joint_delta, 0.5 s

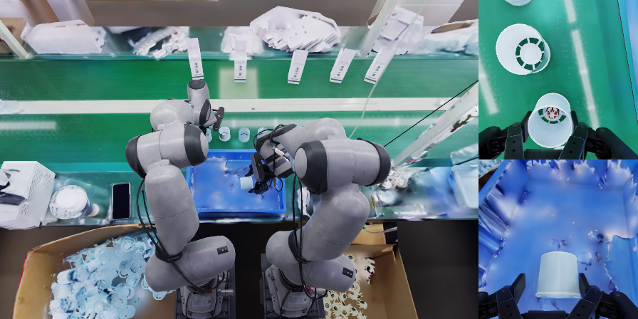R joints -23 20 28 -147 58 147 -150, 380 -22 37, -10 60 -79, 99 16 0, 76. L joints 16 42 -16 -101 16 139 95, 651 185 36, -3 -1 -100, -97 24 3, 56. Camera -107 46 1220, 46 -2 -89, -2 -100 1

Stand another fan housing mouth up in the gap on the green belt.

R490536513520511516492496 L497508504503505520496467
